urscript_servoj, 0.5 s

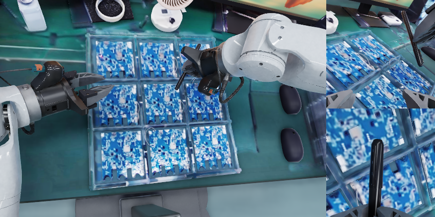R joints 2 -48 -10 -112 -10 3 61, 423 -34 155, 26 25 -93, 33 88 34, 9. L joints 100 -60 -108 -107 -23 45 -72, 375 185 162, 41 -85 -32, -72 -52 46, 39. Camera 137 183 722, 29 -23 -93, -7 -97 22
servoj([0.0292, -0.8372, -0.1716, -1.9545, -0.1701, 0.0588, 1.0593]) # right
rq_move(226) # right
servoj([1.7475, -1.0386, -1.8923, -1.8664, -0.3989, 0.7924, -1.2521]) # left
rq_move(128) # left

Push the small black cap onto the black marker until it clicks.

servoj([0.0398, -0.5096, -0.1984, -1.9990, -0.1035, -0.4525, 1.2087]) # right
rq_move(255) # right
servoj([1.7871, -0.9570, -1.9134, -1.8559, -0.4987, 0.7685, -1.2215]) # left
rq_move(125) # left
